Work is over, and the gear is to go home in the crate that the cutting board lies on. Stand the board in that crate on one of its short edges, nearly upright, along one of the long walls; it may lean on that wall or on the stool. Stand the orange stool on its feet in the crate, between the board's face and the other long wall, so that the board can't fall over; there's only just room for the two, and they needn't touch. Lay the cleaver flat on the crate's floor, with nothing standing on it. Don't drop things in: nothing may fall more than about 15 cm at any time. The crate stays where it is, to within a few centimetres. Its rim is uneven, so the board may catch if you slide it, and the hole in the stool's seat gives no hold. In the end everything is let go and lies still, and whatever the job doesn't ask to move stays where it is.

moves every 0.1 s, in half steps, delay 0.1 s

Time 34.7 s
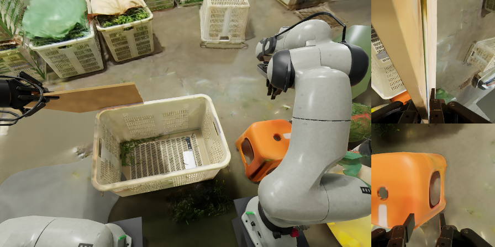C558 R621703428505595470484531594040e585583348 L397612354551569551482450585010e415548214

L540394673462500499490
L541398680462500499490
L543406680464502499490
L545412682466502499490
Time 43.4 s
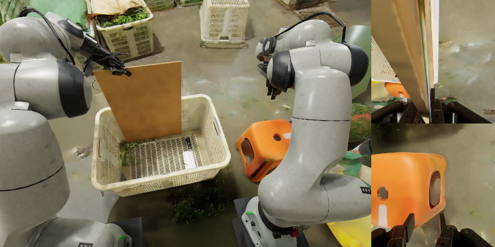C558 R621703428505595470484531594040e585583348 L433658423565575509479507598010e425568310

L505510491
L503510490496502499540
L503510490498502502540
L503510490498502502540
L497510495500500502540
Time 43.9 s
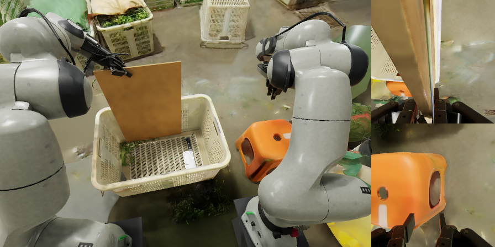C558 R621703428505595470484531594040e585583348 L435658422566575507480508598027e425568310

L488508496501500504537
L486504498501500504525
L486502498501500504513
L488502498
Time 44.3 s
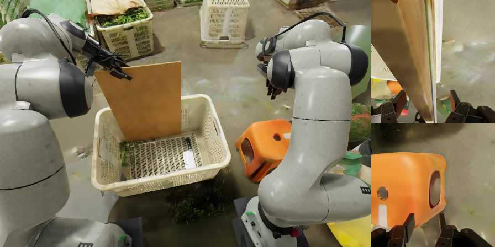C558 R621703428505595470484531594040e585583348 L435659422566575507480509598069e425568310

L490502499
L496500499
hold
hold
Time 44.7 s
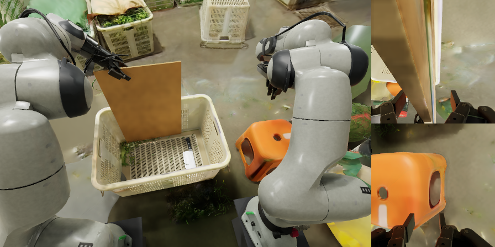C558 R621703428505595470484531594040e585583348 L433659422565576507480509597070e425568310

hold
hold
hold
hold
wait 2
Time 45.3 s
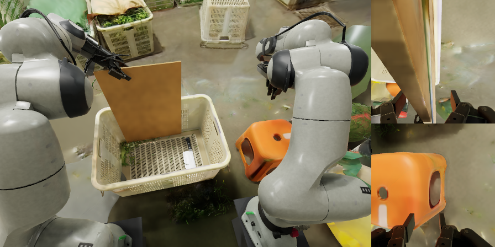C558 R621703428505595470484531594040e585583348 L434659422565576507480508598070e425568310

hold
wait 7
L501502496
L497492495502500500500
L492482497506500501500
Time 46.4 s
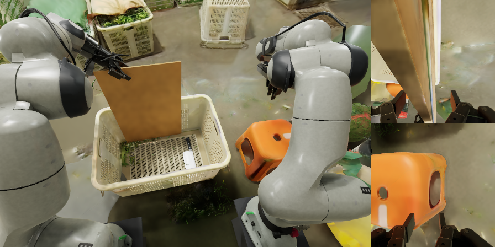C558 R621703428505595470484531594040e585583348 L434659422565576507480508598070e426567310

L482458495514500502500
L475436494520500503500
L459420474524498503500
L450412456524498503500
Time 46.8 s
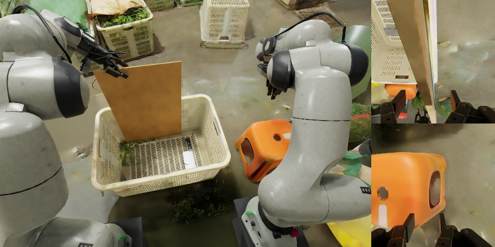C558 R621703428505595470484531594040e585583348 L431653422564576512481501598070e425564307

R500514498 L436422422518498503518
R500526498 L428434397514498502518
R501566494 L423448376508498501517
R501602492 L419456363506500499505
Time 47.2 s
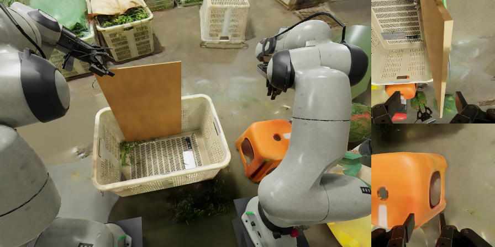C558 R621705427505595469484532594040e585585349 L418641410562576519480492598087e423553293

R501644492 L419458359
R501672490 L417456357
R501684492 L417454357505500497500
R500684498 L417450359
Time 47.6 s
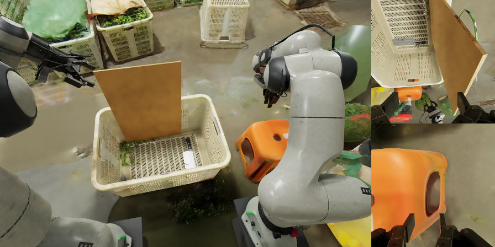C558 R622722424505595468484532593040e586593352 L406637391561577520480491598087e421546280

R499680506 L417448361
R498678514 L417446363
R500678516 L414446364504500499500
R501678518 L414446366
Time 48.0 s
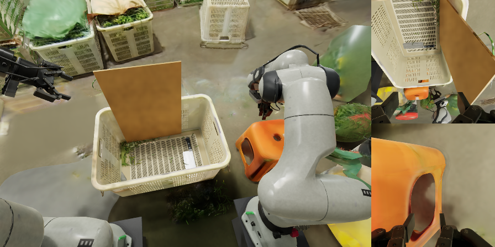C558 R621751421505594467484533593040e589612355 L391631367562576520481490598087e418541264

R501668520 L419450377506498501500
R503658523506500499500 L425452390
R503622525506500499500 L443460419
R503592523 L460466444
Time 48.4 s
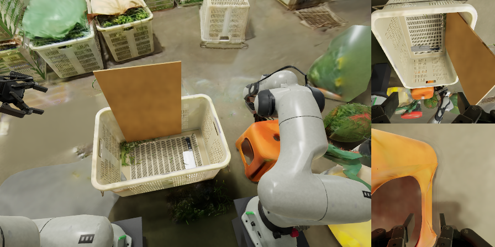C558 R622772420505594467483533593040e591630355 L380626350562575522480488597087e417540254

R501552520 L476476472
R501524520 L485484490
R501506518 L490488499
R500500514 L490488501
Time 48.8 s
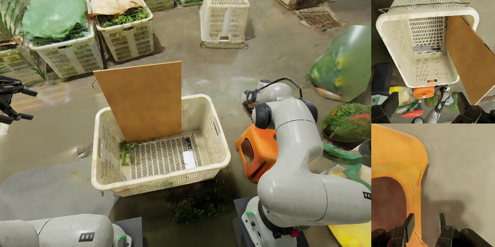C558 R622781422505595468483532593040e593643352 L378624345562575523480487597087e416539249

R501500508 L490486501
R501504504 L490486503
R502506502 L490486503
R502506500 L490486503
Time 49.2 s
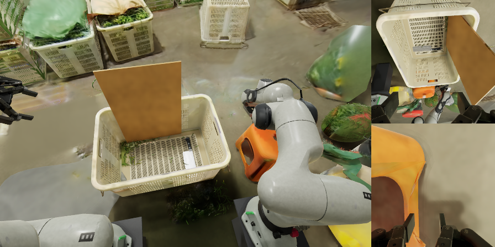C558 R621780423504595469484531594040e593644352 L378624345562575523480487597087e416539249

R502504500 L492488503
L494492501
L498496502
hold
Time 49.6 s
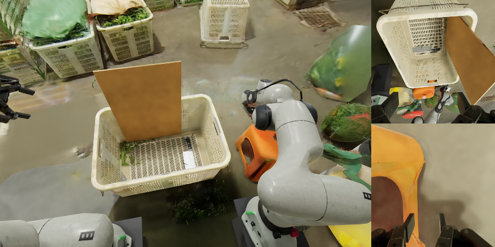C558 R622781423505595469484531594040e593645352 L376622345561576523480486597087e417539249

hold
L500504502
L500504502
L500504502
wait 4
R501500490
R503500482
R507500463
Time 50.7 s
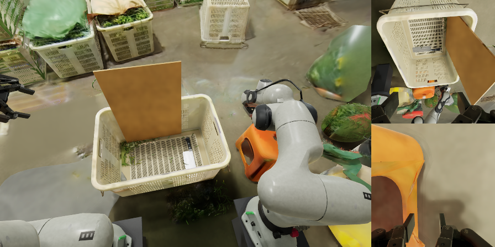C558 R622781423505595469484531594040e593644352 L376622345561576523480487597087e417539249

R510498445
R511498437
R507498434
R501506448
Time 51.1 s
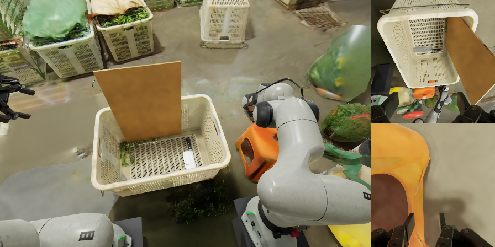C558 R624784417506595470486531594040e593641353 L376623345561576523480487597087e417539250

R497516461
R498526473
R501534482
R504534488
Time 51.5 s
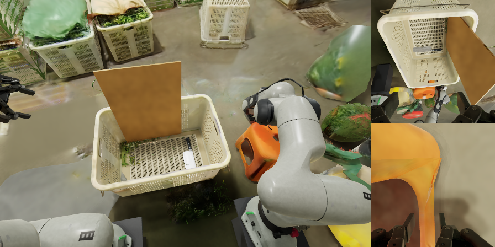C558 R623786412505595468486532594040e593639353 L376623345561576523480487597087e417539250

R505534495
R506524501
R507516507
R507510509
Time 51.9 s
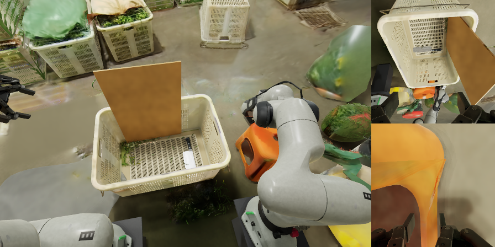C558 R623790410505594468485533593040e593642353 L376623345561576523480487597087e417539250

R507506509
R507506507
R507506505
R506506503504498501460
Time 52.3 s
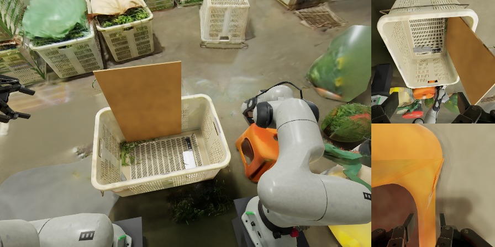C558 R623790411505595468485532594040e594643352 L376623345561576523480487597087e417539250

R504506503502498500460
R502504500502498500461e508502497
R500502498500498502476
R501500496498500502481
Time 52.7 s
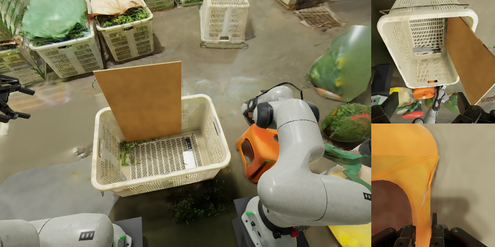C558 R624791412506595470484531594020e594643352 L376623345561576523480487597087e417539250

R501500496498502500481
R501500496498500500481
R501500496
R501500496
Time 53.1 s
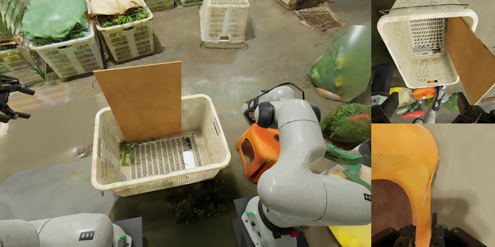C558 R624791412505595470484530594020e595642352 L376623345561576523480487597087e417539250

R501500496
R501500496
R501488496
R501474496
R501448496
R501422496
R501410494
R499402492
R494416483494502501490
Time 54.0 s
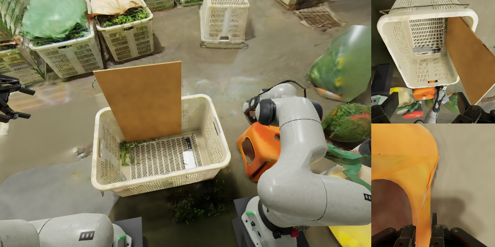C558 R625787413505596472484529595020e595639353 L376623345561576523480487597087e417539250

R493434479494500501490
R491452477494500499490
R493462477494500499490
R493466479494500499490
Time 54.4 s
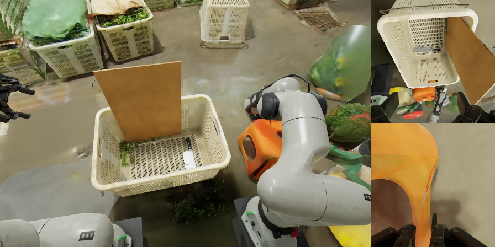C558 R625782414505596472484528595020e595633354 L376623345561576523480487597087e417539250

R495464481494500499490
R494464485494500499490
R496470483494500499490
R499480480494500499490
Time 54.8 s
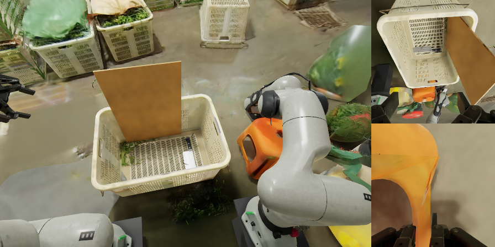C558 R624780414504596472484528595020e595630355 L376623345561576523480487597087e417539250

R501492478494500499490
R505502480
R506506489
R504508499
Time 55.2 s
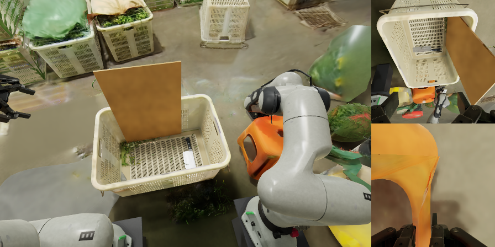C558 R624777411505595470484531594020e594626355 L376623345561576523480487597087e417539250

R501506504
R499504508
R499504508
R501504508
R501504508
R503506507
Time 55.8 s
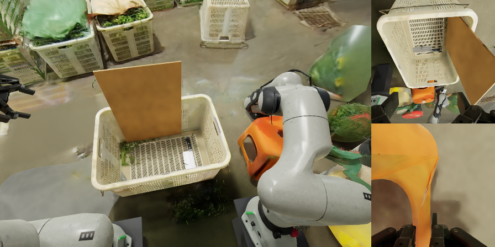C558 R624777410505595469484531594020e594626355 L376623345561576523480487597087e417539250

R501506504
R501508504
R500508502
R500506502
